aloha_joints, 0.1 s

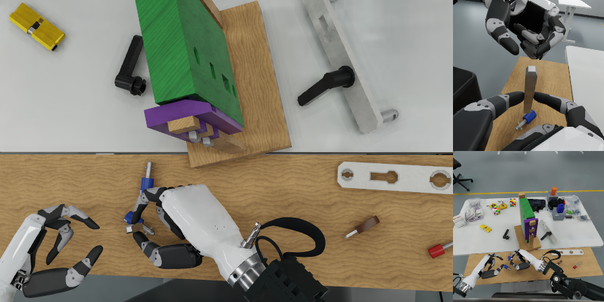R joints 18 -6 17 83 -81 -17 5, 245 111 140, -26 93 -26, 95 29 9, 10, tips -3 121 202, -4 152 206, -13 120 143, -34 125 144, -52 130 146. L joints 33 37 -56 -114 83 24 -12, 230 145 176, 28 -93 -24, 96 28 2, 21, tips 11 115 205, 12 157 210, 20 119 144, 41 125 145, 59 131 146. Camera 317 -162 859, 6 22 -97, 12 -97 -21
[0.580, 0.647, -0.974, -1.998, 1.455, 0.413, -0.209, 0.20, 0.011, 0.115, 0.205, 0.012, 0.157, 0.210, 0.020, 0.119, 0.144, 0.041, 0.125, 0.145, 0.059, 0.131, 0.146, 0.318, -0.100, 0.302, 1.453, -1.415, -0.305, 0.094, 0.09, -0.003, 0.121, 0.202, -0.004, 0.152, 0.206, -0.013, 0.120, 0.143, -0.034, 0.125, 0.144, -0.052, 0.130, 0.146]

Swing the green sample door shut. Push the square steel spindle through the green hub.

[0.606, 0.644, -1.034, -1.962, 1.357, 0.342, -0.313, 0.26, 0.011, 0.115, 0.205, 0.012, 0.156, 0.210, 0.020, 0.119, 0.144, 0.041, 0.125, 0.145, 0.059, 0.131, 0.146, 0.338, -0.098, 0.306, 1.500, -1.325, -0.301, 0.082, 0.00, -0.003, 0.120, 0.202, -0.004, 0.152, 0.207, -0.013, 0.120, 0.143, -0.034, 0.125, 0.144, -0.052, 0.130, 0.146]
